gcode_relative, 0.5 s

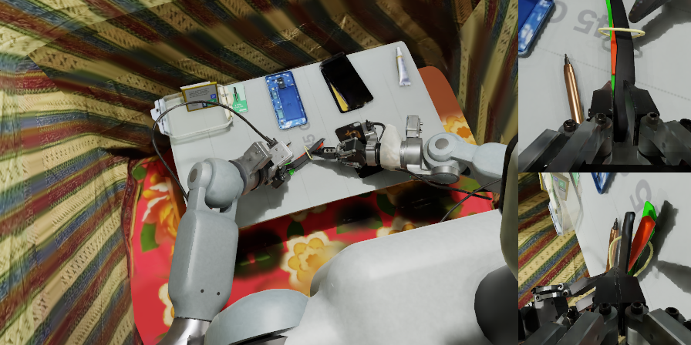R 375 4 42, 35 85 -39, -27 -31 -91, 1. L 366 68 31, 25 -60 -75, -92 -40 1, 10. Camera 50 213 1056, 29 -6 -96, -23 -97 -1

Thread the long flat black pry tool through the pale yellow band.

T1 G91 G1 X0.0 Y0.0 Z0.0 A0.0 B0.0 C0.0 S0.0
T2 G91 G1 X5.8 Y-12.6 Z0.3 A0.0 B0.0 C0.0 S0.0
